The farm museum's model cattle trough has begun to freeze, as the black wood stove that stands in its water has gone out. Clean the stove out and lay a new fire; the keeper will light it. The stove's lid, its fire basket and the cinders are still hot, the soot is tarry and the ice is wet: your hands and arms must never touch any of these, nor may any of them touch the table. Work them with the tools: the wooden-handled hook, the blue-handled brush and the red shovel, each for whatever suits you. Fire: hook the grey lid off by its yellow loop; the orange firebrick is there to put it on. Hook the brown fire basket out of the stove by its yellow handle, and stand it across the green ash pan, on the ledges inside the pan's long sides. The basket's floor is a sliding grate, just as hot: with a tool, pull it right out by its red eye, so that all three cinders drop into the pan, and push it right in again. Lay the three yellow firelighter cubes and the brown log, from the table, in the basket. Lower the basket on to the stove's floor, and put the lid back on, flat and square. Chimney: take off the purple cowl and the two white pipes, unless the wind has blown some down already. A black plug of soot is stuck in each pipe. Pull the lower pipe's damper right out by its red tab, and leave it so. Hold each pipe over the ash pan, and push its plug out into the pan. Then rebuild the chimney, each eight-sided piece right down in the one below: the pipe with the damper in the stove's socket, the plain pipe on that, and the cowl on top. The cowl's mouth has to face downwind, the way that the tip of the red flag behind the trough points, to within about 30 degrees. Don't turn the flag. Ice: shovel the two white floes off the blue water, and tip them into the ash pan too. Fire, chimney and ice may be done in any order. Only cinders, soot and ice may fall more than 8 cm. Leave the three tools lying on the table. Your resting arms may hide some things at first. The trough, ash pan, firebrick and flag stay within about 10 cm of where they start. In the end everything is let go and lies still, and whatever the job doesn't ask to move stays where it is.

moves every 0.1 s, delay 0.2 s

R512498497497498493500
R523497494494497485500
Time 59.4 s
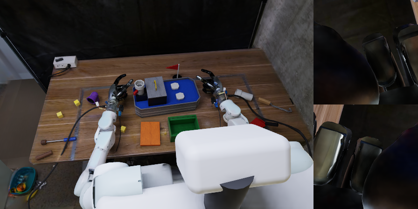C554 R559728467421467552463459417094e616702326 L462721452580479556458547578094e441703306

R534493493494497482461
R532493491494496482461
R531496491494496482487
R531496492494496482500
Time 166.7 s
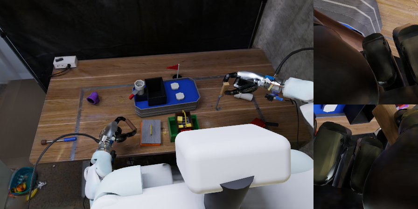C554 R571677398411543485515495401015e651676293 L472727382566565539442510581072e461696238

L532491511504511500490
L533491510504511499490
L533491510504512499490
L533491511505513500490
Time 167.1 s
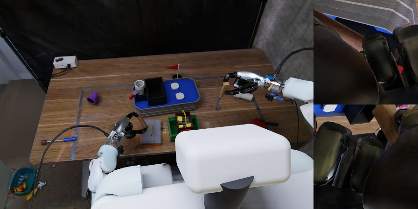C554 R571677398411543485515495401015e651676293 L484726385572562531454508589072e457698243

L533491511505514500490
L533492511505513499490
L532492512505512499490
L533493511504512499490
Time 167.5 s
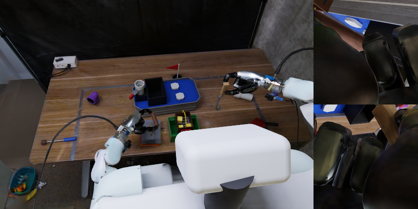C554 R571677398411543485515495401015e651676293 L499724388578559519474504596072e452702253

L533493511504511499490
L534493511504508500490
L534493510503505500490e501507520
L521493506502502500490
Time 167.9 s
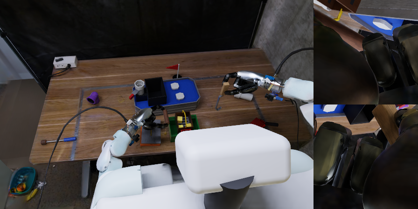C554 R571677398411543485515495401015e651676293 L513723392581558510487502599072e451705262

L517500505
L517505506
L517503504
L511504503
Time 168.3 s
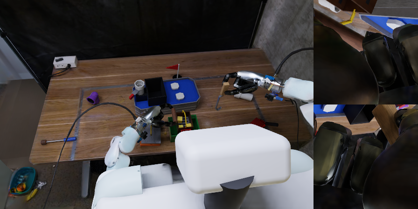C554 R571677398411543485515495401015e651676293 L520724393581558509488501599072e452707265

L507506504
L506506503
L505503503
L504502503
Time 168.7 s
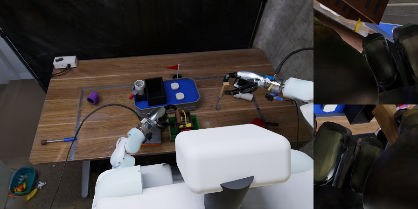C554 R571677398411543485515495401015e651676293 L524728394581558509488501599072e454708266

L503502503
L503502503
L503502503
L502501503
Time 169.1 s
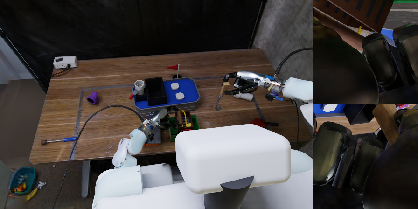C554 R571677398411543485515495401015e651676293 L525730394581558509488501599072e455708267

L501499503
L500497503
L499496503
L499496503
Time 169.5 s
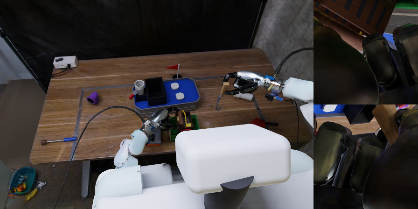C554 R571677398411543485515495401015e651676293 L526731394581558509488502599072e455708267

L499496503
L499497502
L499497501
L499498501
hold
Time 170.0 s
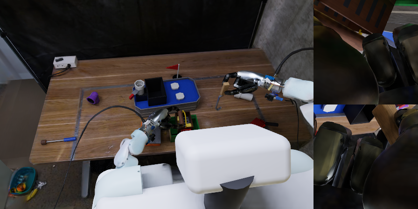C554 R571677398411543485515495401015e651676293 L526731394581558510488500599072e455708267

hold
hold
L499499501500500500516
L500499500500500500516
L500500500500500500513
